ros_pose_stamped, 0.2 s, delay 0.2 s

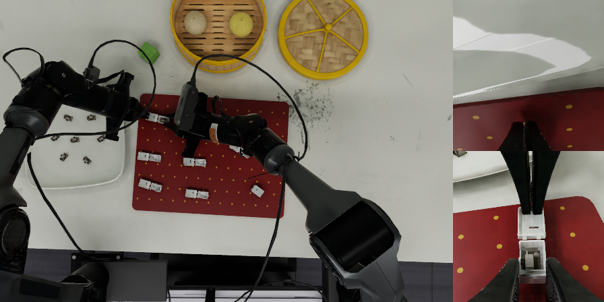R 365 135 26, 17 84 -52, 98 -19 0, 15. L 379 201 23, -7 -45 -89, 98 -20 2, 0. Camera 267 6 696, 5 0 -100, 3 -100 1
right_pose: {position: {x: 0.3651, y: 0.1347, z: 0.0261}, orientation: {x: -0.672, y: -0.554, z: -0.381, w: 0.311}}
right_gripper: {position: 0.0146}
left_pose: {position: {x: 0.3786, y: 0.2006, z: 0.0234}, orientation: {x: 0.754, y: 0.614, z: -0.175, w: 0.157}}
left_gripper: {position: 0.0000}

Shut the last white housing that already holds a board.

right_pose: {position: {x: 0.3649, y: 0.1346, z: 0.0258}, orientation: {x: -0.672, y: -0.553, z: -0.381, w: 0.311}}
right_gripper: {position: 0.0062}
left_pose: {position: {x: 0.3760, y: 0.1943, z: 0.0310}, orientation: {x: 0.751, y: 0.616, z: -0.176, w: 0.157}}
